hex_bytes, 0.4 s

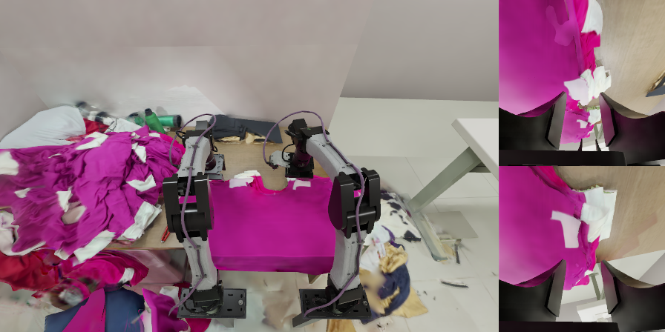R 213 706 535, 0 98 21, 5 -21 98, 50. L -113 702 524, 1 98 21, 5 -21 98, 46. Camera 822, 0 78 63, 100 1 0

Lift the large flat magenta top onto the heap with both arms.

7FB7C58E286E8027F571C8157B68D98707FB80077D
